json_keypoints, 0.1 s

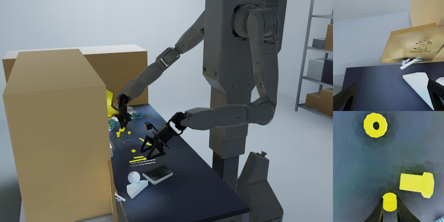R 497 -525 16, 0 -1 -100, 100 8 0, 15. L 603 279 224, 80 5 -59, -4 -99 -14, 89. Base. Camera 985 1445 869, -36 -87 -34, -92 38 0
{"right": {"points": [496.6, -523.8, 136.1, 479.3, -526.0, 16.1, 514.7, -523.3, 16.2]}, "left": {"points": [506.3, 272.4, 295.5, 600.8, 224.6, 217.0, 604.7, 332.9, 231.9]}, "base": [0.0, 0.0, 0.000]}

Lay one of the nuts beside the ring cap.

{"right": {"points": [497.4, -520.5, 138.1, 483.8, -522.1, 18.0, 512.4, -519.7, 18.2]}, "left": {"points": [506.3, 272.5, 295.7, 600.9, 224.7, 217.2, 604.8, 332.9, 232.1]}, "base": [0.0, -0.2, 0.000]}
